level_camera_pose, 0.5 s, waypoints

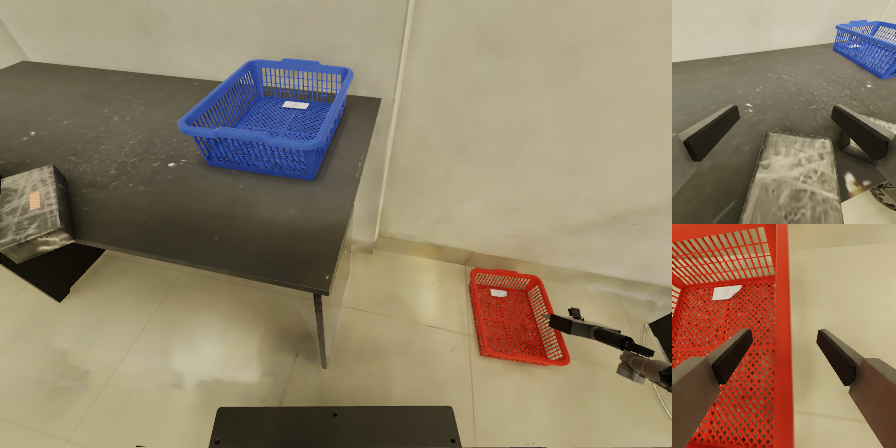R 781 994 438, 1 78 62, 98 12 -16, 57. L -684 233 440, 43 47 77, 87 1 -50, 82. Base. Camera 1090, 0 75 67, 100 0 0
R695748360501578562598512484057 L329558360543547577587501450082 B500500500

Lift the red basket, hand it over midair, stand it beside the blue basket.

R695754359501578562598512484058 L329558360544548576587501450082
